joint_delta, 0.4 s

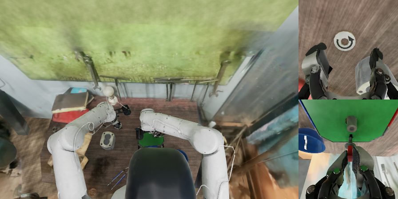R joints 26 -90 -39 -76 11 -29 74, 431 -64 150, 3 -29 -96, 99 12 0, 8. L joints -20 -68 57 -68 -12 -26 -31, 520 215 69, 11 -16 -98, -87 -49 -2, 73. Camera 78 20 1211, 49 -1 -87, 1 -100 2

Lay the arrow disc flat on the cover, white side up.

R513490483499507498490492 L521504495524468514491501
